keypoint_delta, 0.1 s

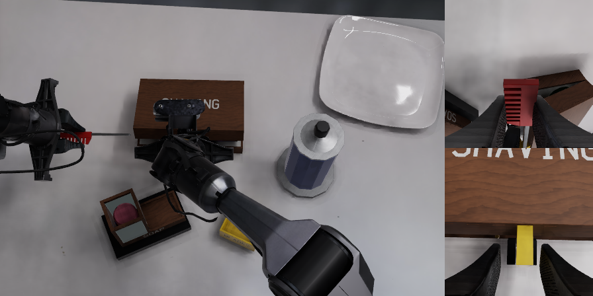R -63 924 385, 1 89 46, 100 0 -1, 32. L -253 872 384, 44 88 20, 2 -23 97, 22. Camera 985, 0 92 39, 100 0 0

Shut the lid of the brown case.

R502487498497501500506502499 L500500500500505479500495521
